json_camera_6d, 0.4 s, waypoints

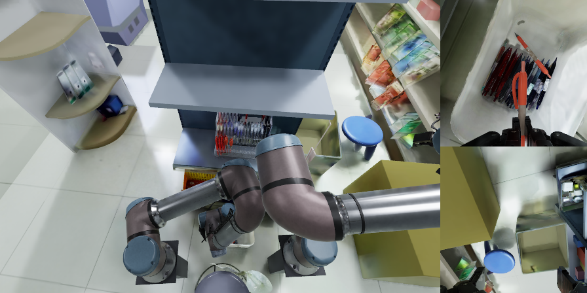R 680 3 666, 21 14 97, -93 -29 24, 87. L 13 520 1289, -11 63 77, 36 75 -56, 8. Camera 998, -2 -57 -82
{"right": {"position": [0.680, 0.003, 0.666], "rotation": [-0.315, 0.947, -0.064, -0.926, -0.292, 0.241], "gripper": 0.087}, "left": {"position": [0.013, 0.520, 1.289], "rotation": [0.928, -0.214, 0.304, 0.356, 0.746, -0.562], "gripper": 0.008}}

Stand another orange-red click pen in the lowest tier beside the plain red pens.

{"right": {"position": [0.680, 0.003, 0.666], "rotation": [-0.315, 0.947, -0.064, -0.926, -0.292, 0.241], "gripper": 0.088}, "left": {"position": [0.072, 0.395, 1.227], "rotation": [0.838, -0.507, 0.202, 0.545, 0.799, -0.256], "gripper": 0.000}}
